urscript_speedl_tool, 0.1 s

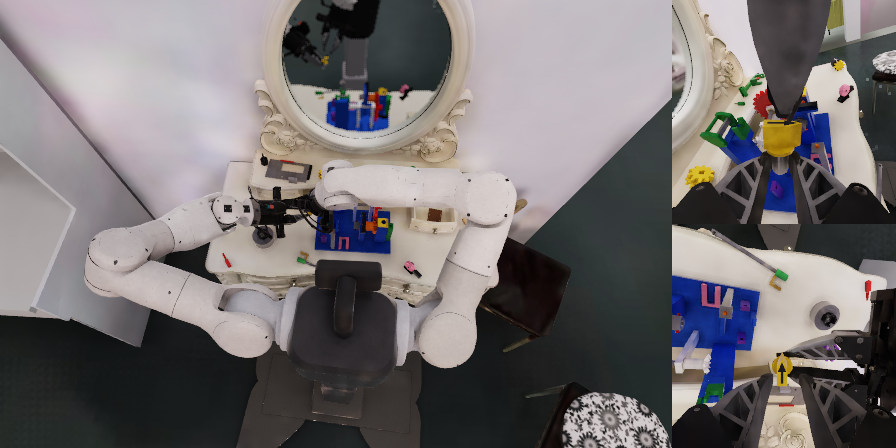R -58 968 567, -27 92 29, -96 -23 -17, 26. L -83 1023 582, 86 45 25, 10 33 -94, 13. Camera 1242, 1 88 47, 100 -1 0

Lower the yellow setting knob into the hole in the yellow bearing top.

speedl(in_tool([-0.010, 0.001, 0.024, 0.00, 0.00, 0.00]), a=5) # right
rq_move(178) # right
speedl(in_tool([0.000, 0.000, 0.000, 0.00, 0.00, 0.00]), a=5) # left
rq_move(255) # left
